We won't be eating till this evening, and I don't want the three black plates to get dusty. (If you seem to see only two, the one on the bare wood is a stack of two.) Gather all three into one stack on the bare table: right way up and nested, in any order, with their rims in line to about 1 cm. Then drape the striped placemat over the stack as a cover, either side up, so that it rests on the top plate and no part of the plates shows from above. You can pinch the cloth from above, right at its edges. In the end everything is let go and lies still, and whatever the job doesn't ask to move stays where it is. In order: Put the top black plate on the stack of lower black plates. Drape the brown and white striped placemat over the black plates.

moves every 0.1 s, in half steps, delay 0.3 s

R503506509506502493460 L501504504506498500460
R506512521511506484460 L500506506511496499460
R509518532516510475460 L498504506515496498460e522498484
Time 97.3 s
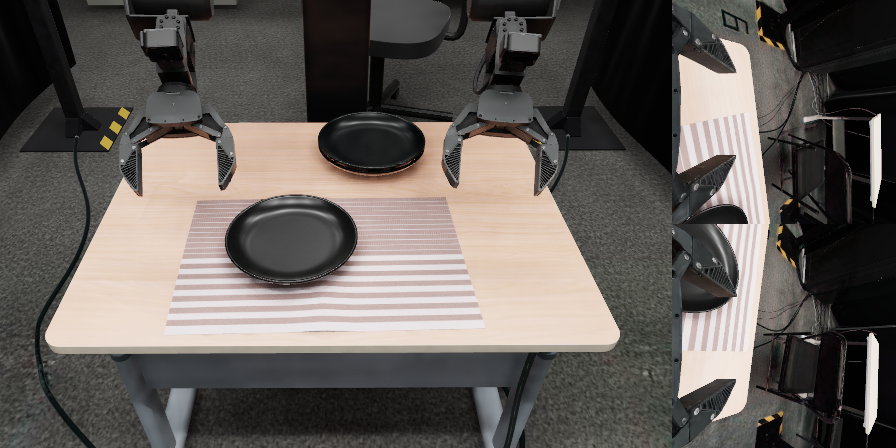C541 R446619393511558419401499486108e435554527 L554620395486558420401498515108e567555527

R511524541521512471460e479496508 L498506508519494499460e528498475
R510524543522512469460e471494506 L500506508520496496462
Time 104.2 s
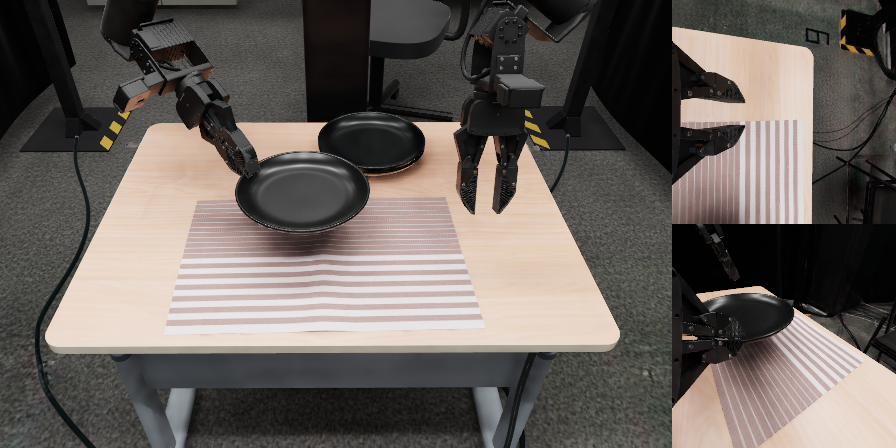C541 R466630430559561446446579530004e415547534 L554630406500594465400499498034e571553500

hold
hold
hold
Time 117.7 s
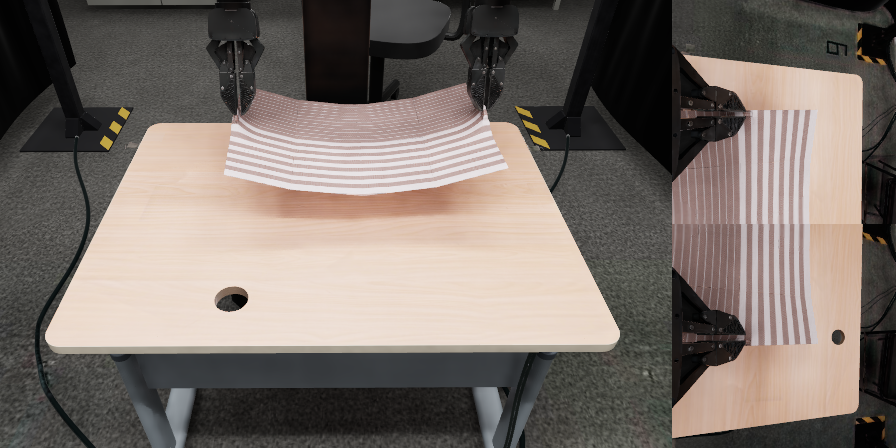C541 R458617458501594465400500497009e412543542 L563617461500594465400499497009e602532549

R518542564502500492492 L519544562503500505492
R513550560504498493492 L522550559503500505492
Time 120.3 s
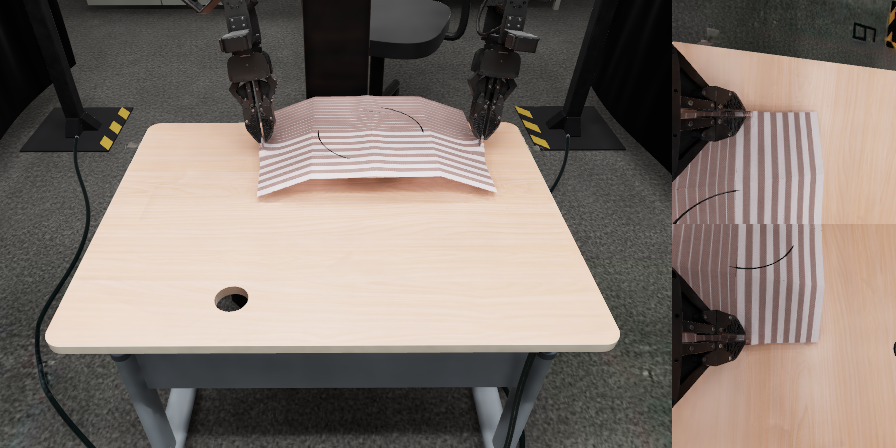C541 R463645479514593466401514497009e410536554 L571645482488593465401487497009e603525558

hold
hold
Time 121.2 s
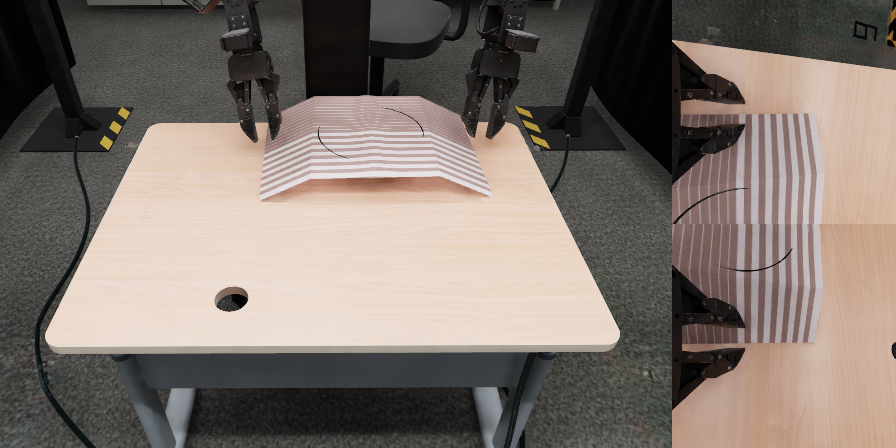C541 R464644479515593466401514497032e410535554 L570644482487593465401486497032e603523559

R462398535 L533394535
R476440524 L523436521
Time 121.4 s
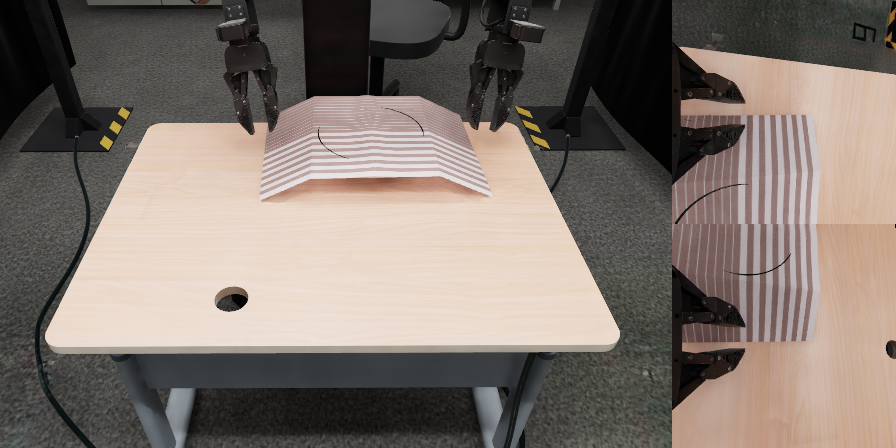C541 R461635481515593466401515497033e405530557 L573635484487593465401485497033e607516561

R490482512 L508478509
R498500506
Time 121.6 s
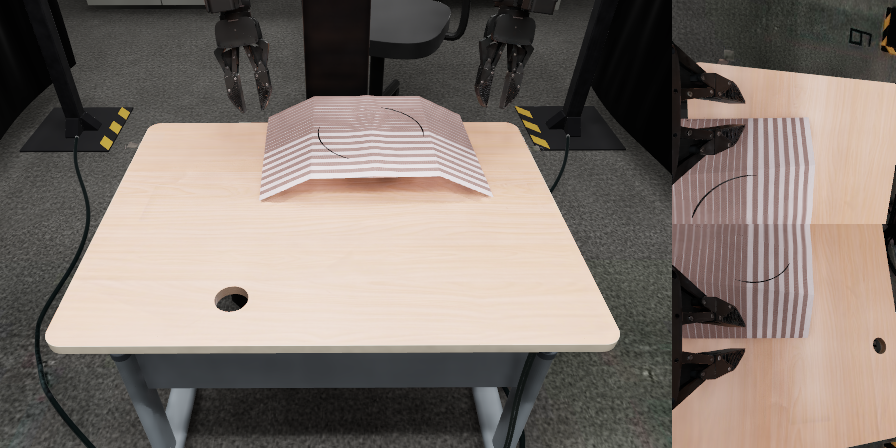C541 R458624483515593466401515497033e401524559 L576625488487593465401485497033e610507564

L499496498
L499496498
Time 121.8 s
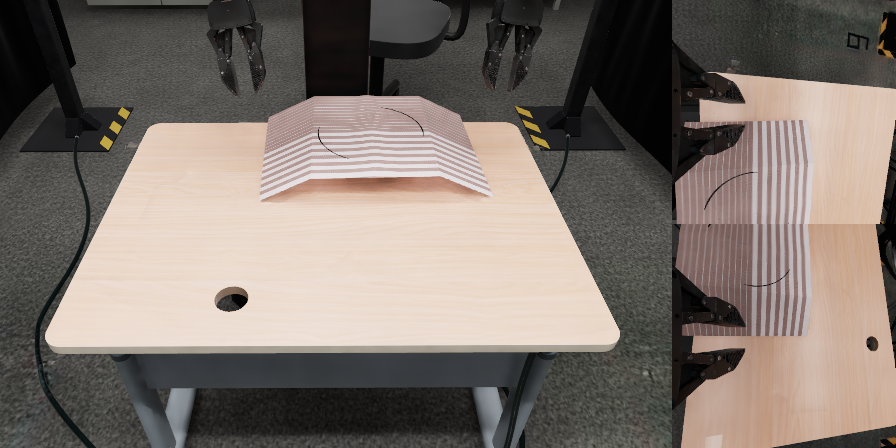C541 R457622484515593466401515497033e399520560 L578622489488593465401486497033e611503565

L499498496
hold
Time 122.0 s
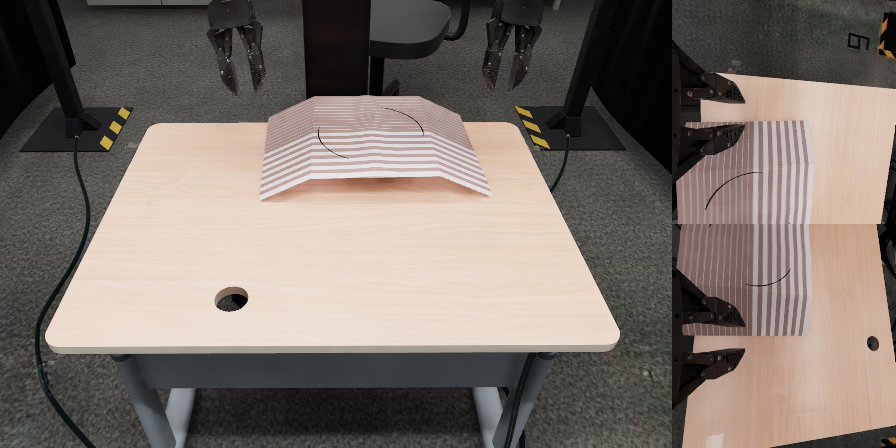C541 R457622485515593466401514497033e399520561 L578622489488593466401486497033e611503565

hold
hold
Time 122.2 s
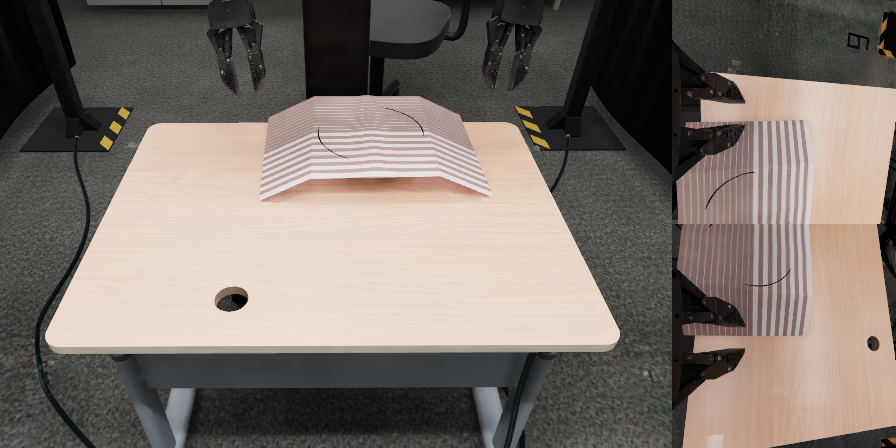C541 R457622485515593466401514497033e399520561 L578622489487593465401486497033e611503565

hold
hold
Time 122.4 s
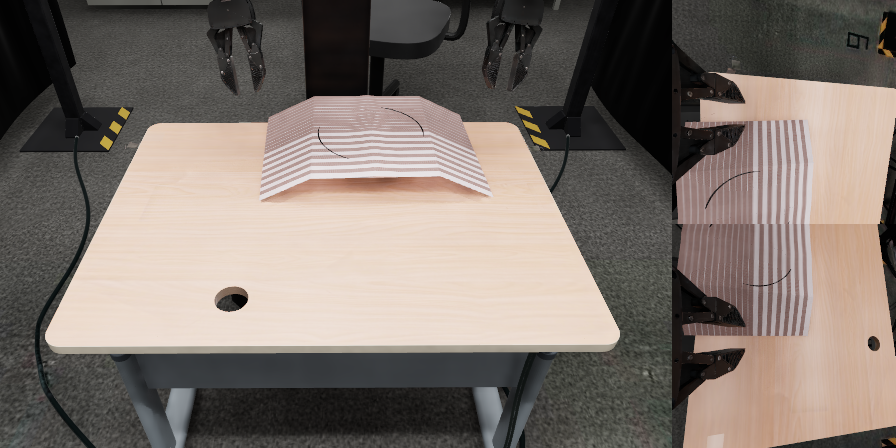C541 R457622485515593466401514497033e399520561 L577622489487593465401486497033e611503565

hold
hold
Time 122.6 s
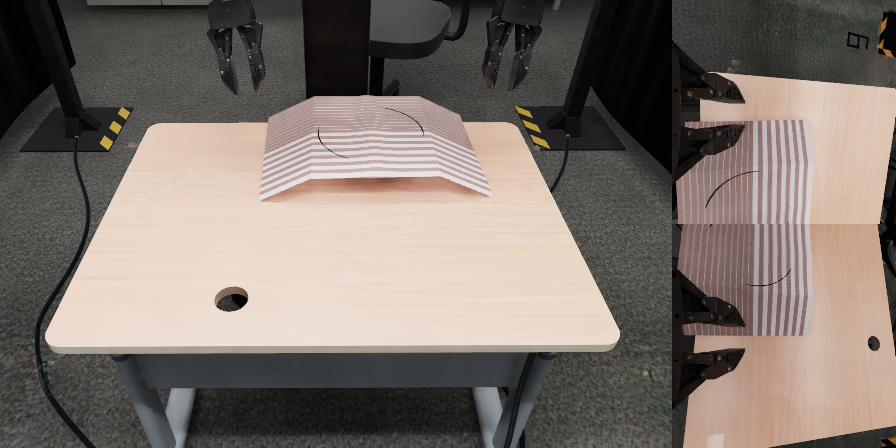C541 R456622485515593466401514497033e399520561 L577622489487593465401486497033e611503565

hold
hold
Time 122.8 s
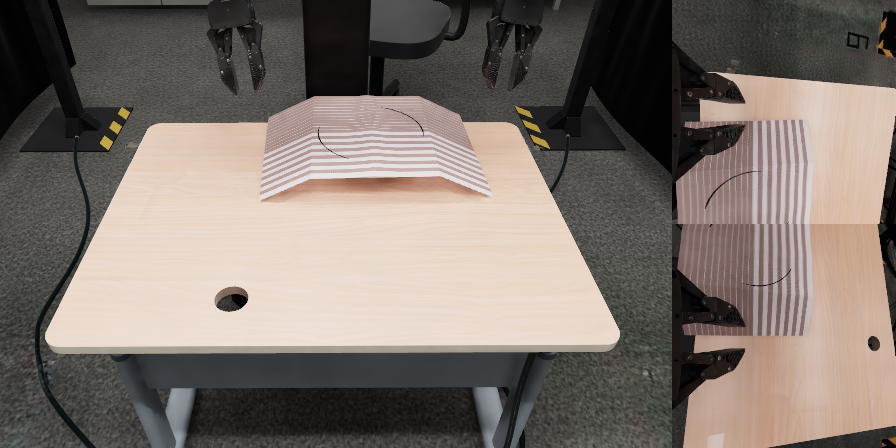C541 R456622485515593466401514497033e399520561 L577622488487593465401485497033e611503565

hold
hold
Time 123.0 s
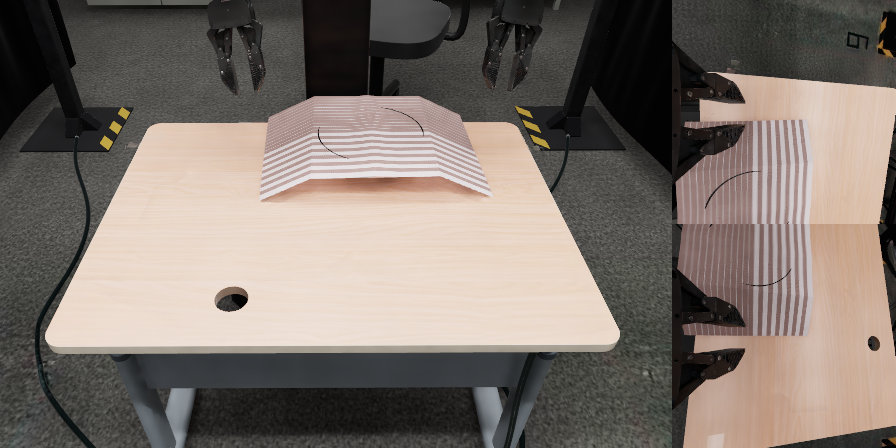C541 R456622485515593466401514497033e399520561 L577622488487593465401485497033e611503565

hold
hold
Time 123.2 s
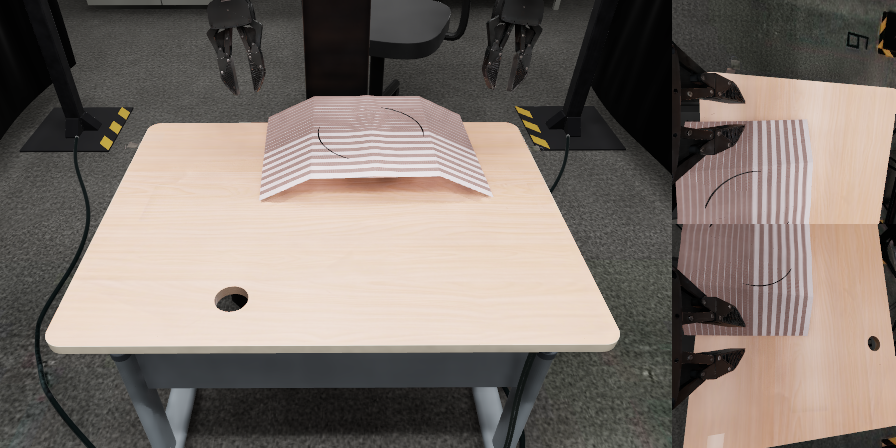C541 R456622485515593466401514497033e399520561 L577622488487593465401485497033e611503565

done
